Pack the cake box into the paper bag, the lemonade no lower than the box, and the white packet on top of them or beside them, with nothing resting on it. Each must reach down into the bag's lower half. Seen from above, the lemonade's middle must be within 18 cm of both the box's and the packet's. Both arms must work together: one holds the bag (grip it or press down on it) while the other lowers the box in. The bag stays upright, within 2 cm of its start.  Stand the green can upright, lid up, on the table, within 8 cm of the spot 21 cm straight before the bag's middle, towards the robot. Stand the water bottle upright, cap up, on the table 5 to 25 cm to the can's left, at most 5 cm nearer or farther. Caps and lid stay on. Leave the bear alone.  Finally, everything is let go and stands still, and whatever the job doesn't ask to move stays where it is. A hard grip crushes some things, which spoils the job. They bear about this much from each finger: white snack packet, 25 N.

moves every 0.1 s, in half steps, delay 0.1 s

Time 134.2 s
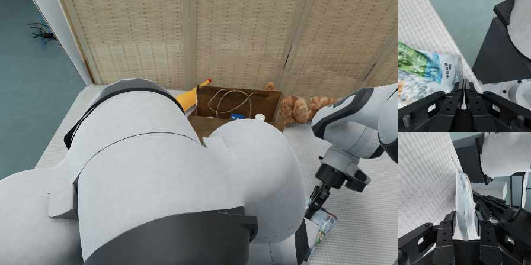C550 R585677316451558434465418454029e582546291 L571692291535590475444499417002e490546276

hold
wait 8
R500498500500500502491
R500498500500500502491
R500498500500500502491
hold
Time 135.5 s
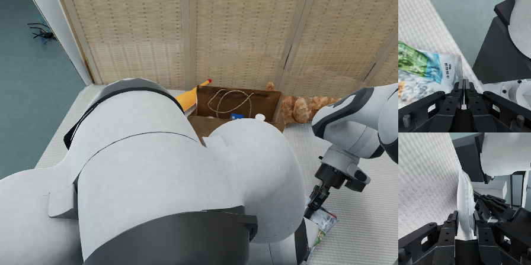C550 R585677316451558435465418454020e582546291 L571692291535590475444499417002e490546276

hold
hold
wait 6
R505462510 L491460519
R511424519 L483418535
R514390525508488501500 L472376552
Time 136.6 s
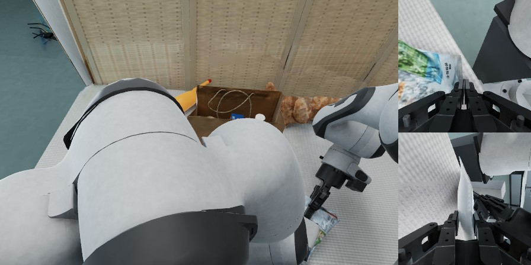C550 R585674317450557435466418454020e582545288 L571691292534591476443499418002e487545275

R514368525516476503500 L460344559
R507360518522466502500 L446332560502498502540
R504402506518470499500 L449374540502498502540
R498410504520468497500 L442382534502498504540
R492412503520464499500 L421400538505504512540
